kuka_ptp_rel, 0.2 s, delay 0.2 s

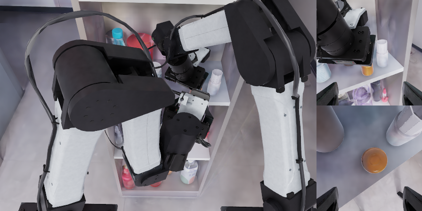R joints 29 123 84 -37 27 60, 422 -70 -281, 39 -30 -87, -56 -83 3, 68. L joints -63 112 22 78 -44 -3, 270 -58 -213, 94 -32 -15, -33 -94 -9, 68. Camera -156 36 283, 65 -1 -76, 1 -100 2

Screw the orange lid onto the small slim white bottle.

R: PTP_REL {A1 0.00, A2 0.11, A3 0.11, A4 -0.03, A5 0.00, A6 -0.02}
R: GRIP(67.1)
L: PTP_REL {A1 -0.11, A2 0.23, A3 0.02, A4 0.20, A5 -0.11, A6 -0.03}
L: GRIP(67.8)
